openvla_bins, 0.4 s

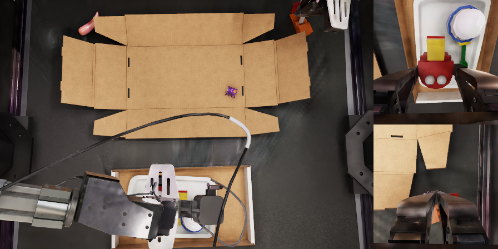R 255 -253 657, -42 6 91, -3 -100 5, 0. L -48 158 622, 1 12 99, -1 99 -12, 50. Camera 717, 0 -12 -99

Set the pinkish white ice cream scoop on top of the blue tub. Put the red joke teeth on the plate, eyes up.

128 128 128 128 128 128 0 128 129 131 128 129 129 26
